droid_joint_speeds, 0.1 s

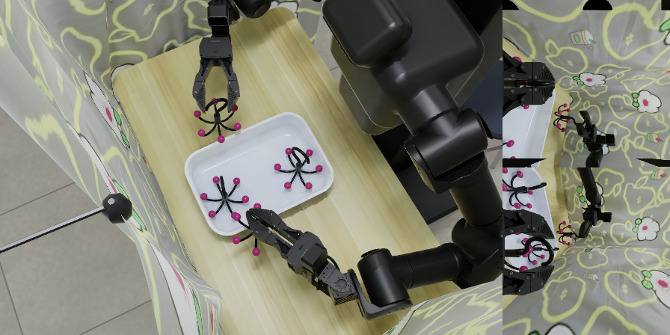R joints 36 -30 -24 -140 -32 19 57, 334 -139 214, 43 89 -18, 90 -43 0, 55. L joints 19 36 17 -130 33 23 -57, 375 142 212, 41 -90 -18, -91 -41 0, 8. Camera 514 413 1316, -16 -32 -93, -90 45 0

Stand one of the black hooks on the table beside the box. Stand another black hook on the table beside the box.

[-0.12, 0.12, -0.18, 0.26, 0.02, 0.01, -0.24, 0.87, 0.18, -0.20, 0.37, 0.07, -0.04, 0.00, 0.33, 1.00]
